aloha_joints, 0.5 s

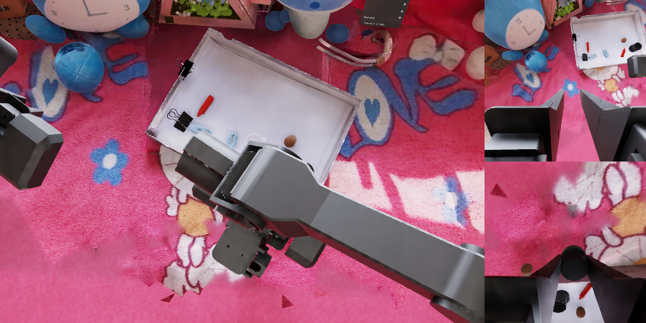R joints -4 118 88 -60 0 -91, 192 -48 42, 0 0 -100, 49 87 0, 28. L joints 34 80 84 -69 0 1, 270 221 243, 37 -22 -90, -53 -85 -1, 21. Camera 111 -28 698, 24 2 -97, 6 -100 0
[0.596, 1.393, 1.473, -1.207, -0.003, 0.021, 0.24, -0.076, 2.055, 1.528, -1.041, -0.003, -1.583, 0.33]

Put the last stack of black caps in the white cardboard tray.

[0.596, 1.393, 1.473, -1.207, -0.003, 0.021, 0.25, -0.268, 2.059, 1.856, -1.361, 0.005, -2.072, 0.27]
